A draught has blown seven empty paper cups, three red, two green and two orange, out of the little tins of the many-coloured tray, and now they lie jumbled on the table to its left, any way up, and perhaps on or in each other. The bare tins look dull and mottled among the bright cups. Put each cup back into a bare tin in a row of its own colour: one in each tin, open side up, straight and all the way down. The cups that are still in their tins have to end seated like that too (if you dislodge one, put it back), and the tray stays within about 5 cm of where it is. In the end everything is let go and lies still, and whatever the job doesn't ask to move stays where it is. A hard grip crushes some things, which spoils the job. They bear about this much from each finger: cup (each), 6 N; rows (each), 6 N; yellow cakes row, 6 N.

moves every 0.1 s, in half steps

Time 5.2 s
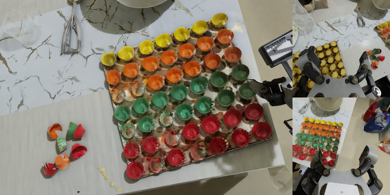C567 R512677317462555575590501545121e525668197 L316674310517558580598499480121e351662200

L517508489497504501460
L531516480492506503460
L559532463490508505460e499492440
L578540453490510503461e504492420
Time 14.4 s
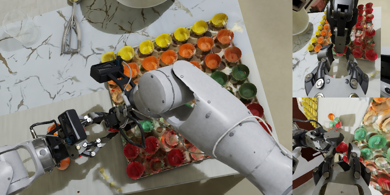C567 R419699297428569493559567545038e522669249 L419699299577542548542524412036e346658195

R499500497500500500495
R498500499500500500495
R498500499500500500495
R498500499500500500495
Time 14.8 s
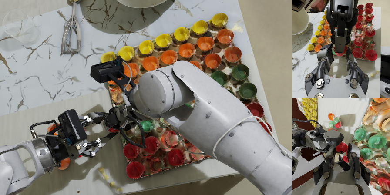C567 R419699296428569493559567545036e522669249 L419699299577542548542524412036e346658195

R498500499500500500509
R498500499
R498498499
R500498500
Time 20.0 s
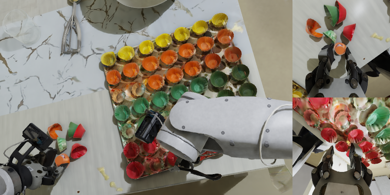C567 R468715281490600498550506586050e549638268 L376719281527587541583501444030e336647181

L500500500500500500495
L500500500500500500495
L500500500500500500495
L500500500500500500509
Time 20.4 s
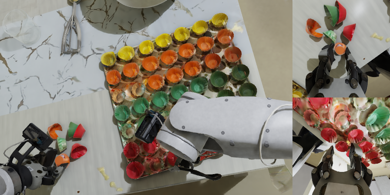C567 R468715281490600498550506586050e549638268 L376719281527587541583501444030e336647181

hold
hold
hold
R500482500502500505500 L500480500499500497500
R497466501505500510500 L500460500498500495500
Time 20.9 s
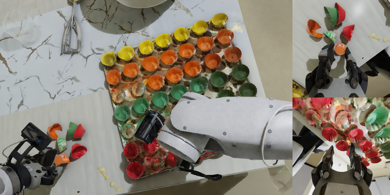C567 R468714281488599499550507587050e551637267 L376717281529587541583499444030e336646182

R487452506512500526500 L508448507493498478500
R479448511517498539500 L519444512486498463500
R477454509520500544500 L523448524482496457500
R473460509521500546500 L529452530484496453500
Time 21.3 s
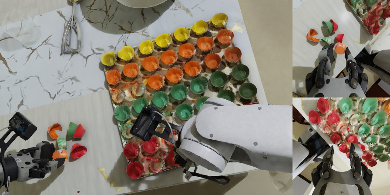C567 R461704283460591512546509588050e561631259 L382707282552579532579470447030e334646186

R469464508518500548500 L535456532482496451500
R469468509519500546500 L539460532482496452500
R465474513519500546500 L544464532482496452500
R462476511519500546500 L548468531482496452500
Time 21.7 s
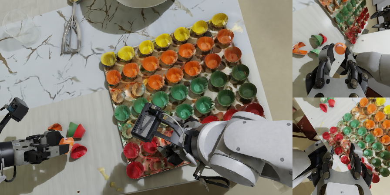C567 R451696287431568524542511590050e567628251 L391699288577560524563437455030e337651195

R460482510519500546500 L548470531480496452500
R456484509517500545500 L551470530481498450500
R451488511517500545500 L553474531482496451500
R446486512518498548500 L553474529481496450500
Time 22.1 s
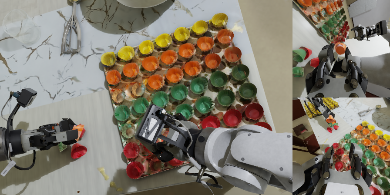C567 R441691290412536532538511592050e565633249 L402693294593531519536413468030e343657204

R442488512518498548500 L555476525481498450500e525516546
R439488515519498546500e449580500 L557478526481498450500e523512545
R437490515516498542500e441582499 L552484520480498456500
R440492518513500539500 L550486515483498459500
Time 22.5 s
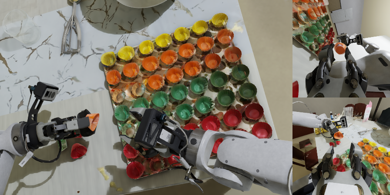C567 R429687294406501533533509594050e556647250 L413688298598500519504402481030e349660212

R450496513508500524500 L538490508489498472500
R462498511503500510500 L529496502495500485500e505500510
R480496507 L515498499498500495500e491494507
R493496506 L505504498
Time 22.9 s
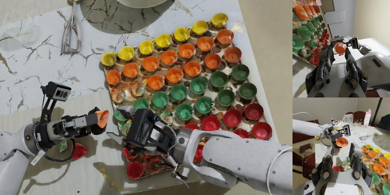C567 R423687295406494533533509594050e549653251 L418687299598491520494401485030e352662214

R499498502
R499496502
R499496502
R499496502
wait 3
R495500502
R490500505
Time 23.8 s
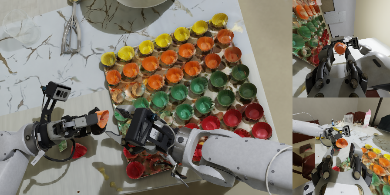C567 R422687296406493533533509594050e548653252 L418687299598491520494401485030e351662214

R484502509
R481502510
R482500508
R485500507
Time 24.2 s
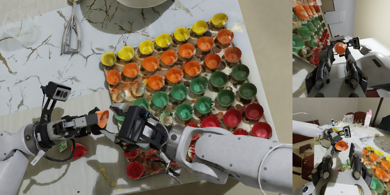C567 R419687297406493533532509594050e546655253 L418687299598491520494401485030e351662214

R492502505500500500495
R499502504500500500495
R501502503500500500495
R502502501500502500495
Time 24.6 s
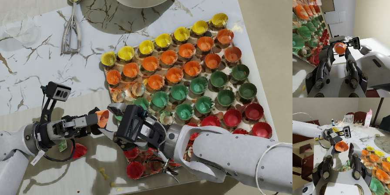C567 R418687298406493533532509594045e545655253 L418687299598491520494401485030e351662214

R502502501500502500495
R500500500500500500495
R500500500500500500495
R500500500500500500495
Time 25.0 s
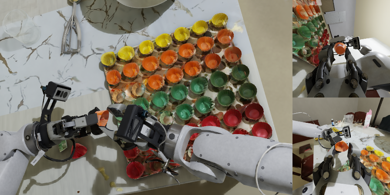C567 R418687298406493533533509594039e545655253 L418687299598491520494401485030e351662214

R500500500500500500495
R500500500500500500495
R500500500500500500495
R500500500500500500495
